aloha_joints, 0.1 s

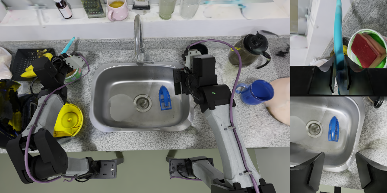R joints 7 78 75 -47 -2 -2, 341 -185 377, 63 10 -77, 17 -99 0, 66. L joints 16 96 62 13 10 69, 491 373 354, 93 9 -36, -29 -44 -85, 17. Camera 78 -20 1001, 32 0 -95, -2 -100 -1
[0.272, 1.684, 1.078, 0.230, 0.168, 1.211, 0.19, 0.121, 1.368, 1.309, -0.821, -0.028, -0.035, 0.76]

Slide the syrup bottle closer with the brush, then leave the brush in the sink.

[0.228, 1.636, 1.033, 0.123, 0.257, 1.117, 0.00, 0.121, 1.368, 1.309, -0.821, -0.028, -0.035, 0.76]
